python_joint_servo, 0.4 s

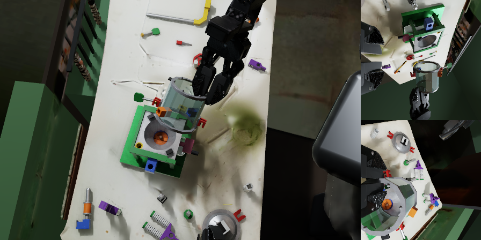R joints 63 -93 -63 -141 -77 38 23, 327 -123 266, 18 71 -68, 94 -32 -10, 8. L joints -83 110 -113 -135 107 26 -29, 246 174 232, 31 -89 -34, -31 -43 85, 13. Camera 304 198 1105, 8 -29 -96, -97 -26 0
right.servo_j([1.096, -1.618, -1.103, -2.457, -1.340, 0.659, 0.400])
right.gripper.move(0.008)
left.servo_j([-1.443, 1.926, -1.980, -2.361, 1.871, 0.460, -0.509])
left.gripper.move(0.013)

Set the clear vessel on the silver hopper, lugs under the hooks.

right.servo_j([1.186, -1.500, -1.013, -2.610, -1.292, 0.485, 0.263])
right.gripper.move(0.000)
left.servo_j([-1.424, 1.812, -2.108, -2.278, 1.889, 0.330, -0.637])
left.gripper.move(0.014)
